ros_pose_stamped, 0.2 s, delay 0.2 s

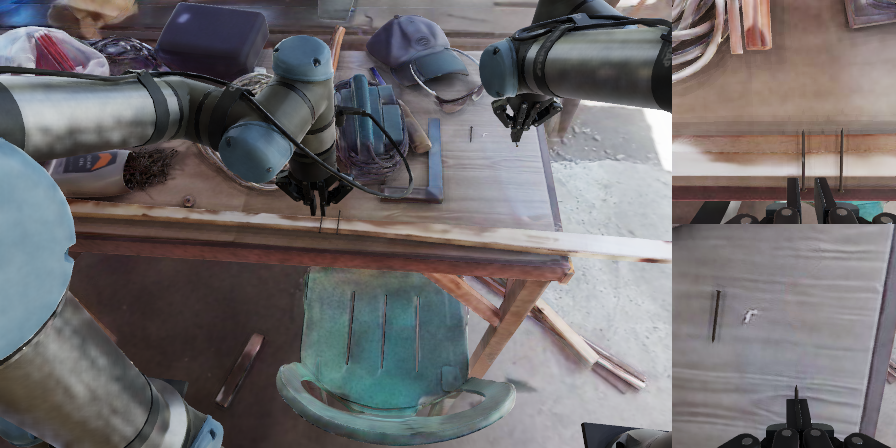R 604 -243 63, 0 0 -100, 12 -99 0, 1. L 382 124 81, 0 0 -100, 1 -100 0, 13. Camera -108 0 759, 56 11 -82, 11 -99 -5
right_pose: {position: {x: 0.6041, y: -0.2433, z: 0.0632}, orientation: {x: -0.998, y: -0.059, z: 0.002, w: 0.002}}
right_gripper: {position: 0.0015}
left_pose: {position: {x: 0.3821, y: 0.1238, z: 0.0813}, orientation: {x: -1.000, y: -0.003, z: 0.002, w: 0.002}}
left_gripper: {position: 0.0135}

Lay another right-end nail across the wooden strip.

right_pose: {position: {x: 0.5899, y: -0.2300, z: 0.0810}, orientation: {x: -0.998, y: -0.059, z: 0.002, w: 0.002}}
right_gripper: {position: 0.0000}
left_pose: {position: {x: 0.3851, y: 0.1428, z: 0.0930}, orientation: {x: -1.000, y: 0.007, z: 0.000, w: 0.002}}
left_gripper: {position: 0.0140}
